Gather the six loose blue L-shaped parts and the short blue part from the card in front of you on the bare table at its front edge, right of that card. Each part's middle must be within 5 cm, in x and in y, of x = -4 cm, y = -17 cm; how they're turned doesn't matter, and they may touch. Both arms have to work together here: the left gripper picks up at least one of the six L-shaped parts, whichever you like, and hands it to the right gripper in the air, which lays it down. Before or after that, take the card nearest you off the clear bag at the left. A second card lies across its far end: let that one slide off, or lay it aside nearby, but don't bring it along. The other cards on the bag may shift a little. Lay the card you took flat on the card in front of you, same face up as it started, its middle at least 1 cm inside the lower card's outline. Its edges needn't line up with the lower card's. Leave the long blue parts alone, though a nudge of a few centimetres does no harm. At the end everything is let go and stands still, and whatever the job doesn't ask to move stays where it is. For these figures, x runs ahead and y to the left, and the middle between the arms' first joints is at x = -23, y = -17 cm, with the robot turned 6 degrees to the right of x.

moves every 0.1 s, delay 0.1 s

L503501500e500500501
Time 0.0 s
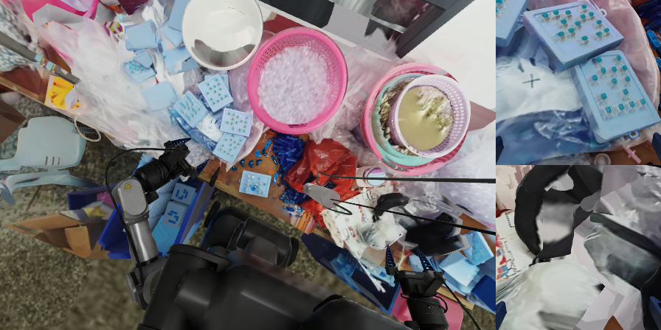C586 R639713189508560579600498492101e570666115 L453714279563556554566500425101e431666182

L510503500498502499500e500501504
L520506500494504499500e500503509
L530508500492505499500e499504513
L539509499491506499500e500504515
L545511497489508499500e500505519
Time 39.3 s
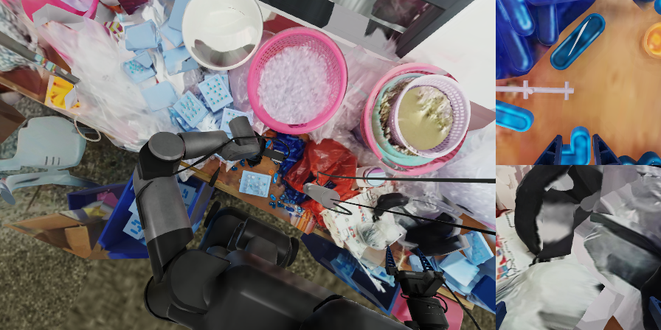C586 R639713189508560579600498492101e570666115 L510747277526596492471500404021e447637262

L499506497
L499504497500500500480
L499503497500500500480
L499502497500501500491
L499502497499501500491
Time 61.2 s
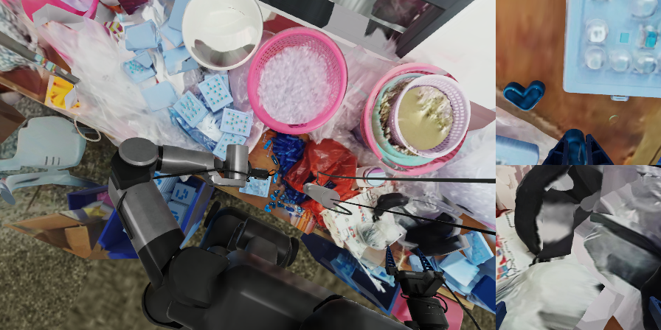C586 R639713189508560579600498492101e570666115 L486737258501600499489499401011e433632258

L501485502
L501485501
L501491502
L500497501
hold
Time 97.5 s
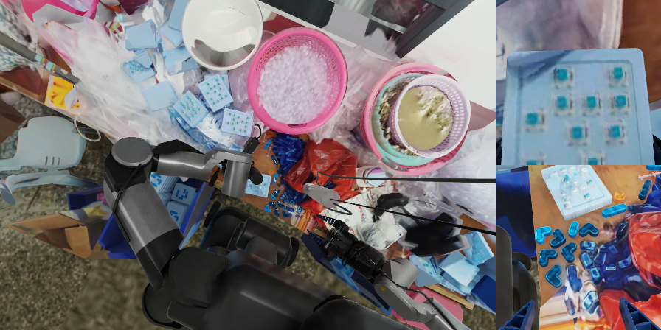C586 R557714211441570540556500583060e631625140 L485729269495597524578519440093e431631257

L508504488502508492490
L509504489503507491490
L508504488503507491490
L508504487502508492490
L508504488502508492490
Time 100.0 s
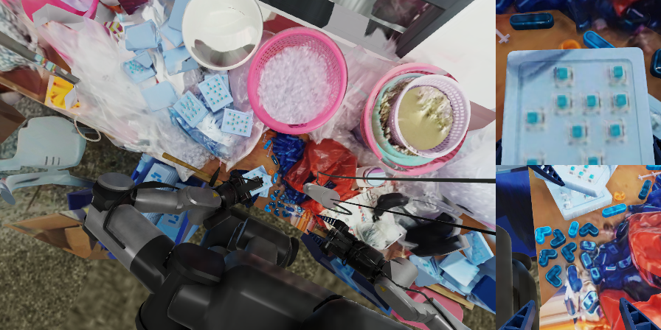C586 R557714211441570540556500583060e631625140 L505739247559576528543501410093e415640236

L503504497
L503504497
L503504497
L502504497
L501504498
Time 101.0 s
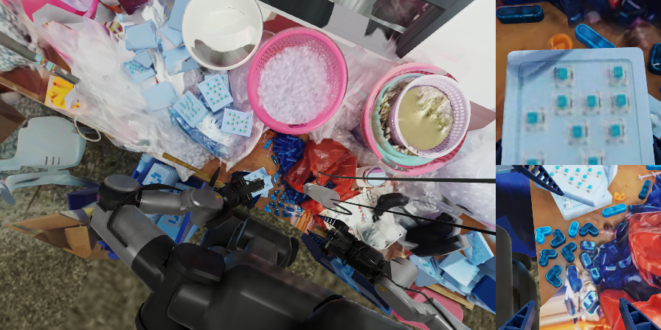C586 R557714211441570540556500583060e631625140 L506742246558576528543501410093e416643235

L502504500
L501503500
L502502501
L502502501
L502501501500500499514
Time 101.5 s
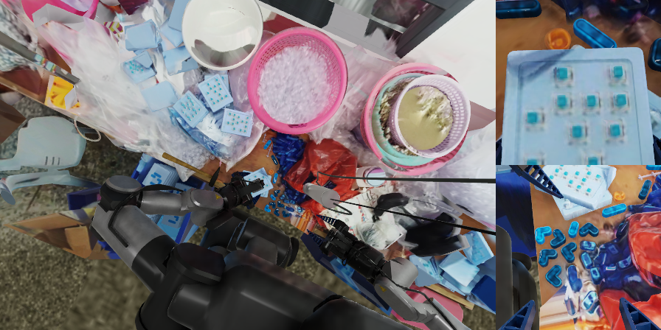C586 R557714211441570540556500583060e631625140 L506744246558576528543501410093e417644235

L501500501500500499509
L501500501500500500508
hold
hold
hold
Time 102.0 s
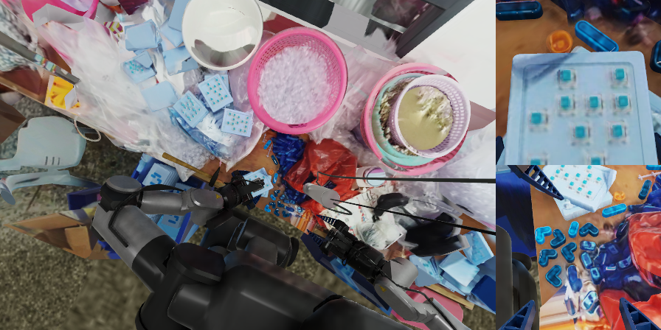C586 R557714211441570540556500583060e631625140 L506744246559576528543501410101e417644235

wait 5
L500497500
L500493500
L499489501
L498488501
L498487500
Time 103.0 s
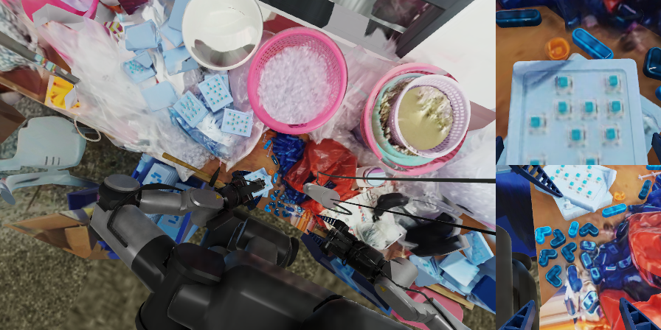C586 R557714211441570540556500583060e631625140 L507741246559576528543500410101e416642236

L497487500
L497487500
L497487501
L496486500
L495486500
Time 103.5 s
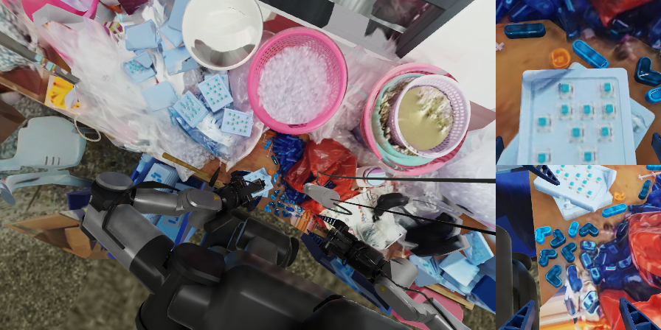C586 R557714211441570540556500583060e631625140 L506734245559576528543500410101e414638237

L494487499
L494487499
L496492500
L498497502
L499500502
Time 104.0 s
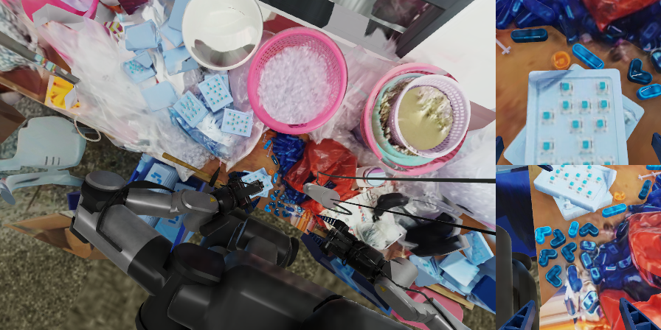C586 R557714211441570540556500583060e631625140 L504729244559576528543500410101e412633237

L499500502
L499500502
L499500502
L499500502
hold
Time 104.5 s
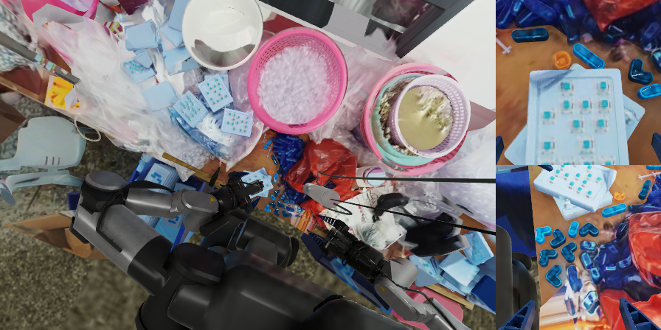C586 R557714211441570540556500583060e631625140 L504729244559576528543500410101e412633237

hold
hold
hold
hold
hold
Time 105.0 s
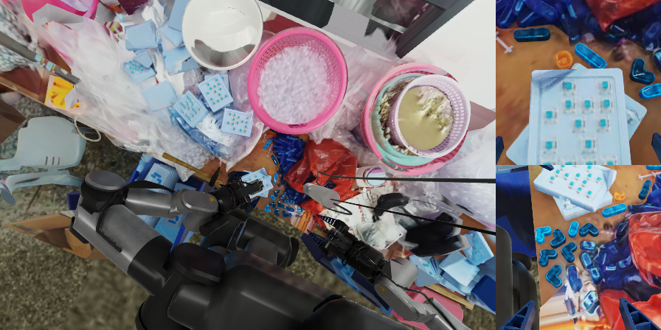C586 R557714211441570540556500583060e631625140 L504729245559576528543500410101e412633237

hold
hold
hold
hold
hold
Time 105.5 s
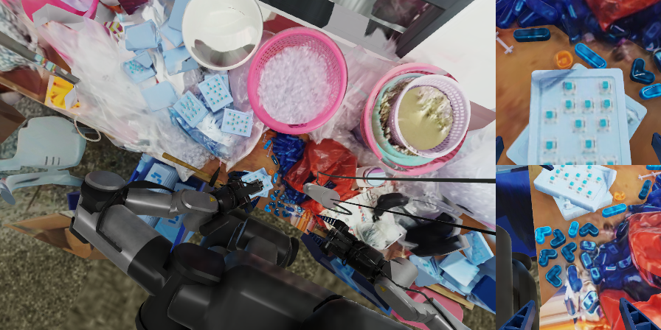C586 R557714211441570540556500583060e631625140 L504729245559576528543500410101e412633237

done
